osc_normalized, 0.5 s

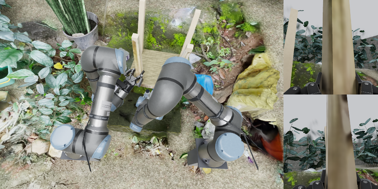R 456 -179 150, 80 -34 49, -35 -93 -8, 43. L 463 54 140, 70 -59 41, -65 -75 4, 52. Camera -153 29 950, 47 1 -88, 5 -100 2

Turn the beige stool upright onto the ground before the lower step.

[-0.010, -0.001, 0.223, 0.000, 0.000, 0.000, 0.94, -0.008, 0.000, 0.221, 0.000, 0.000, 0.000, 0.72]
